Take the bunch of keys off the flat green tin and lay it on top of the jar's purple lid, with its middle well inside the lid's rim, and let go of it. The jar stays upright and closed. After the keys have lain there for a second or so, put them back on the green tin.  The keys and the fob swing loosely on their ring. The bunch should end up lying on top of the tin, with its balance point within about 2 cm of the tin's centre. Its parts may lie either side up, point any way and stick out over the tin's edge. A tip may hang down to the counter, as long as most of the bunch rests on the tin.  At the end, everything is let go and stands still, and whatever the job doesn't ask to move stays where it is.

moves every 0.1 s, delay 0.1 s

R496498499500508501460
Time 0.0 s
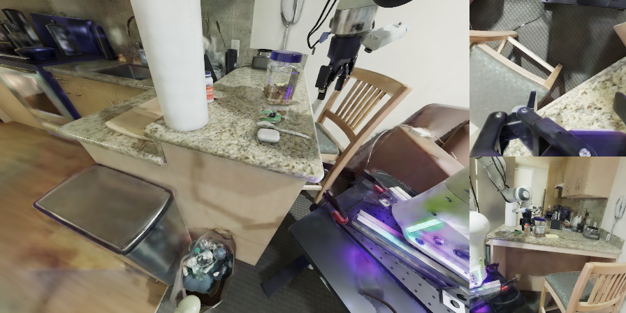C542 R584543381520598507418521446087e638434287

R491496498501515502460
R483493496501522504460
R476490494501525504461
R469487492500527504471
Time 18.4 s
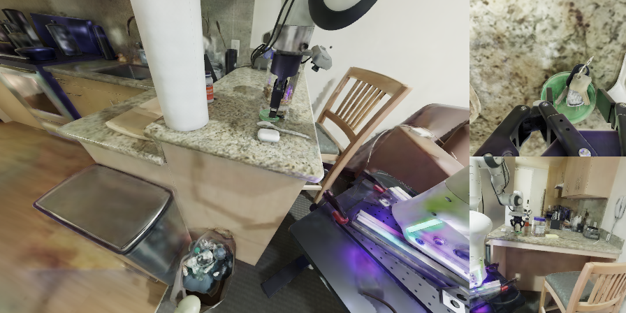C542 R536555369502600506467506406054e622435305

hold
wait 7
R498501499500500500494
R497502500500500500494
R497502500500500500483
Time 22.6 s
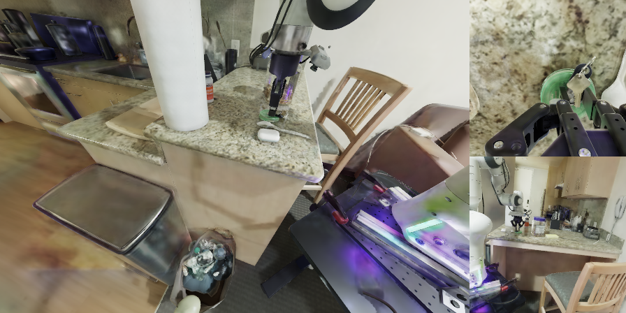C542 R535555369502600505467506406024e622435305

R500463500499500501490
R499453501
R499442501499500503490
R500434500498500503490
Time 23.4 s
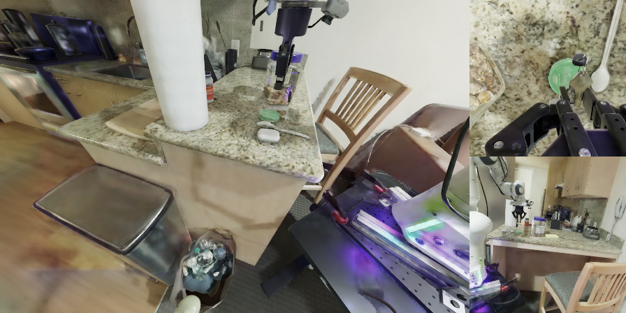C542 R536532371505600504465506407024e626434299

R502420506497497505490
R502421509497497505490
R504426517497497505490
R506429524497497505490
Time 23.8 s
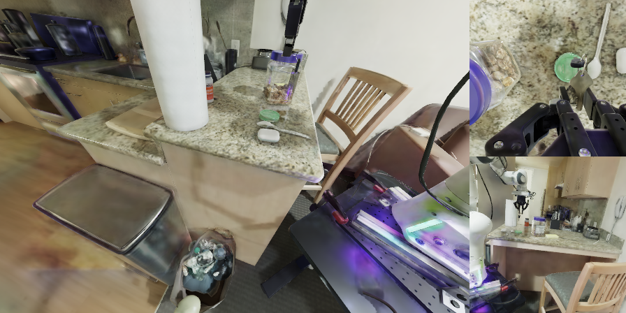C542 R537513373505600504464505407024e629434297

R507443532496497504490
R507455537496496504490
R503471532496496504490
R502482532496496504490
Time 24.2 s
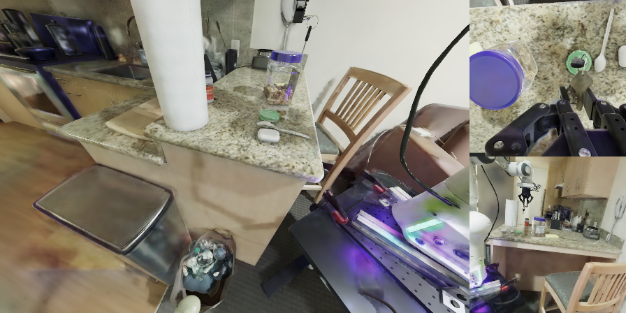C542 R541496383503600503463504407024e628434300

R501488529497496503490
R501489525497495503490
R501489523498495503490
R501489519498495503490
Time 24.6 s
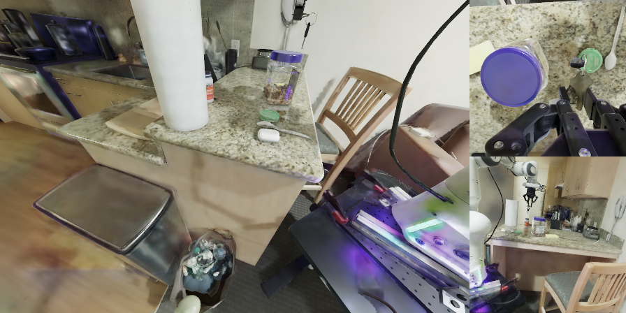C542 R543495391503600501463502407023e625434306

R501489516499496503490
R501489513499496503490
R500489510499496503490
R501489509499496503490
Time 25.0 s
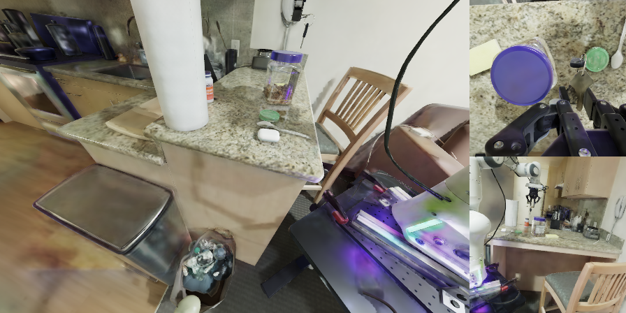C542 R544495396503600500463501407024e624435309

R501489509499495503490
R501489509499495503490
R501489509499496503490
R500489507499496503490
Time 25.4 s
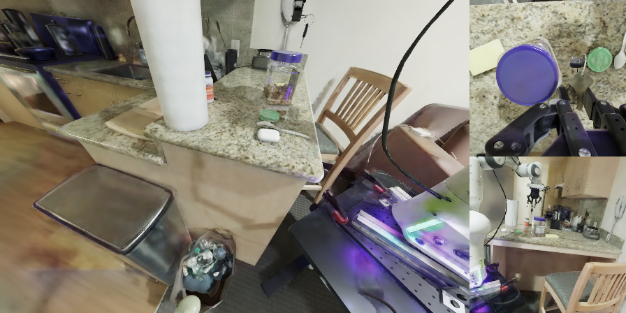C542 R545495399503600499464500407024e623436310

R499489504499496504490
R498489502500496504490
R498489500500496504490
R498489500500496504490
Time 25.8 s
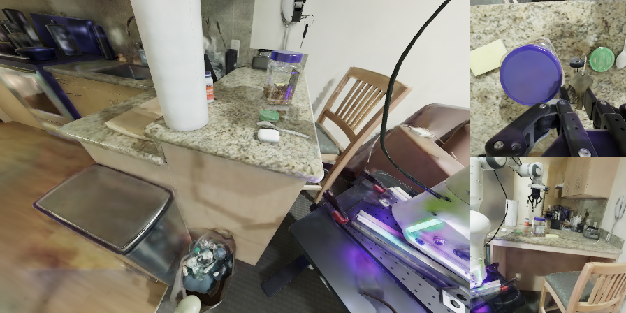C542 R545495400503600499463500407024e623436311

R498489500500496504490
R498490499500496503490
R499492498499497503490
R500495497
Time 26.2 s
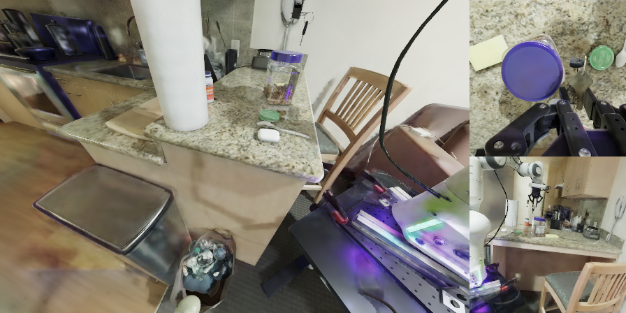C542 R545494401501600499466500406023e623436312

R501498497
R502500497
R501501498
R501501498
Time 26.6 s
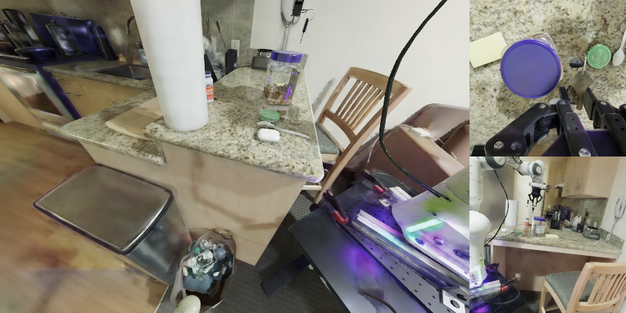C542 R545492400499600499468498405023e623436311

R501502499
R500501499
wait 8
R496502505
R492503510
R486504518
R481505526
R476504533
R473504537
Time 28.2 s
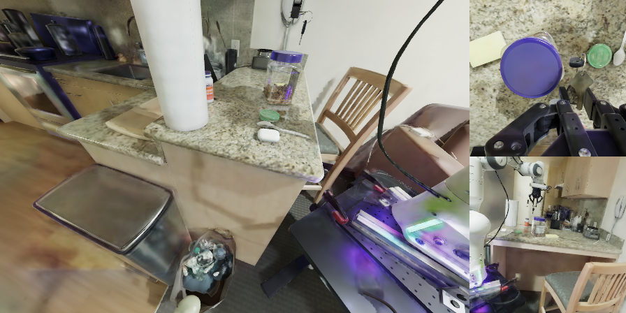C542 R544493401500600498468498405023e622436313

R472504539
R472503539
R473504538
R474504538502501497490
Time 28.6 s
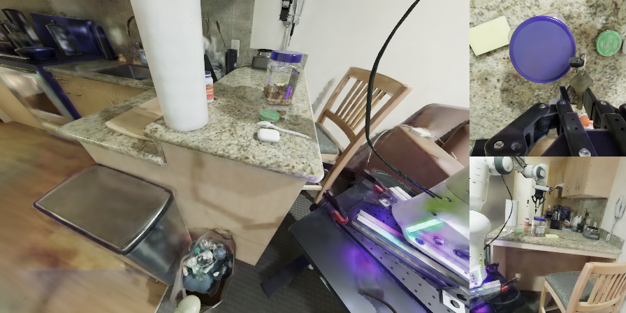C542 R538495409498600497468496405023e618439321

R482508535502501497490
R489512532502501497490
R503514522501501497490
R515513513501501498490
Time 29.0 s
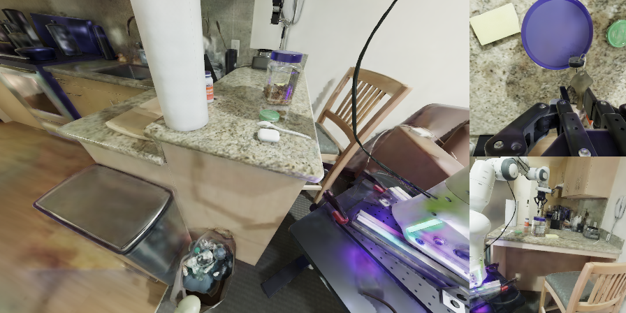C542 R533497417498600497468497405023e612444328

R523513507
R528514501
R528518497503500499490
R527521494503500499490
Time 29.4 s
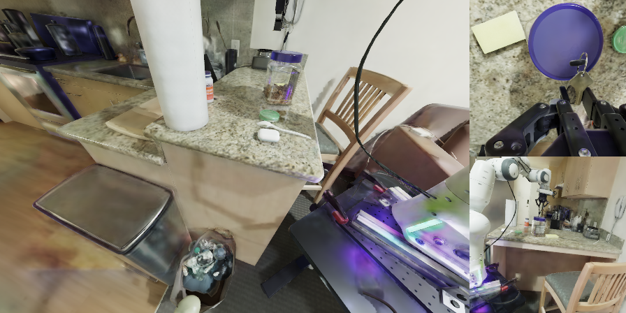C542 R538502419499600496466496406023e614444329

R520517494
R516518496
R513517498
R511517500
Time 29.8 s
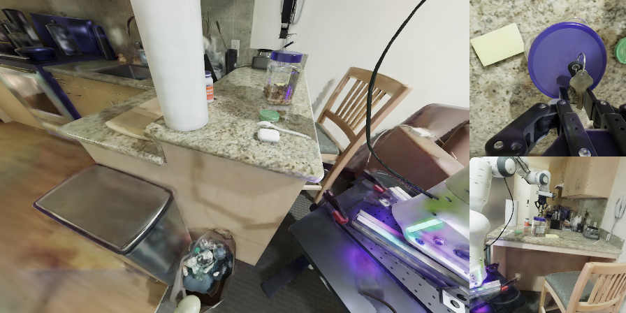C542 R543506417501600496466497406023e617441325

R509513501
R507511501
R505509502502499501490
R504509502502499501490
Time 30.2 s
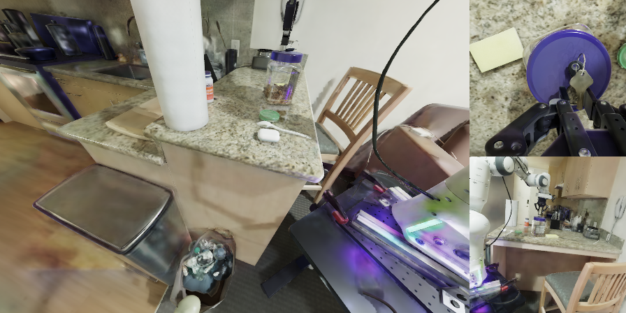C542 R545511416501600496466497406023e618440323

R504509503502499501490
R504508503502499502490
R503508503502499502490
R503505503502499502490
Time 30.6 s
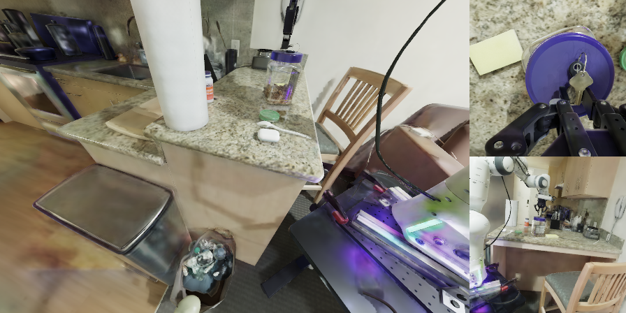C542 R546513415501600497466497406023e618440323

R502503503
R501501503
R500501503
R500501503
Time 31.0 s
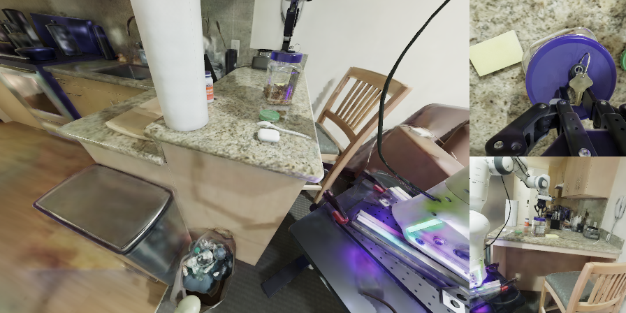C542 R547514415501600497466497406023e619440322

R500501503
R501501502
hold
hold
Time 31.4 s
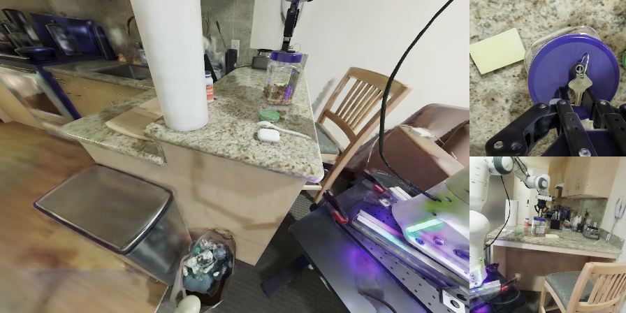C542 R547515416499600498467498406023e619439321

hold
hold
hold
R499500500500500499523
R499500500500500499523
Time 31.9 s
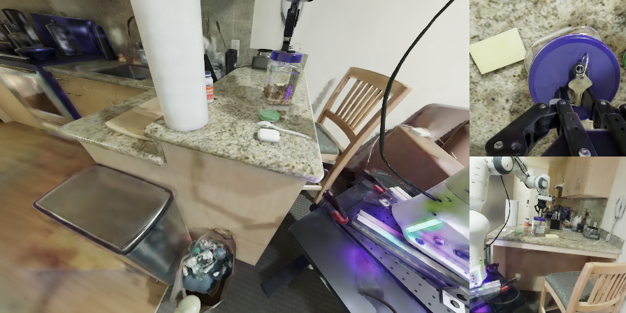C542 R547515416499600498467498406023e619439321

R499500500500500499523
R499500500500500499516
R499500500500500499506
hold
